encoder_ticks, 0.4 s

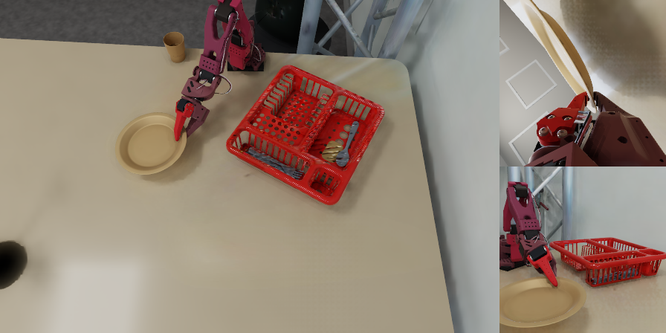R joints 26 15 40 -33 -33, 270 -155 61, 80 -45 -40, -2 65 -76, 4. Camera 694 11 740, -45 0 -89, 0 100 0
2348,2215,2507,1673,1667,4

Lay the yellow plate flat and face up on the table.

2393,2379,2429,1573,1704,0
